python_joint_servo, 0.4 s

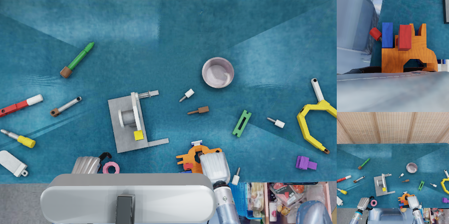R joints 22 -103 -5 -115 -51 85 -64, 231 -148 32, -8 39 -92, 98 20 0, 35, tips -17 92 119, -34 116 143, -35 76 91, -47 74 74, -61 70 60. L joints -11 -93 6 -106 67 69 32, 219 171 27, -3 -67 -75, 100 -5 0, 80, tips 14 79 137, 30 142 150, 31 83 91, 43 84 73, 56 79 58. Camera 235 -33 1152, 16 0 -99, 1 -100 0
right.servo_j([0.392, -1.794, -0.080, -2.006, -0.884, 1.485, -1.116])
right.gripper.move(0.035)
right.move_thumb(-0.017, 0.092, 0.119)
right.move_index(-0.034, 0.116, 0.143)
right.move_middle(-0.035, 0.076, 0.091)
right.move_ring(-0.047, 0.074, 0.074)
right.move_little(-0.061, 0.070, 0.060)
left.servo_j([-0.199, -1.632, 0.104, -1.848, 1.175, 1.201, 0.566])
left.gripper.move(0.080)
left.move_thumb(0.014, 0.079, 0.137)
left.move_index(0.030, 0.142, 0.150)
left.move_middle(0.031, 0.083, 0.091)
left.move_ring(0.043, 0.084, 0.073)
left.move_little(0.056, 0.079, 0.058)

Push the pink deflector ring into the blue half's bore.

right.gripper.move(0.000)
left.servo_j([-0.199, -1.659, 0.100, -1.823, 1.171, 1.199, 0.557])
left.gripper.move(0.039)
left.move_thumb(0.012, 0.088, 0.129)
left.move_index(0.030, 0.128, 0.149)
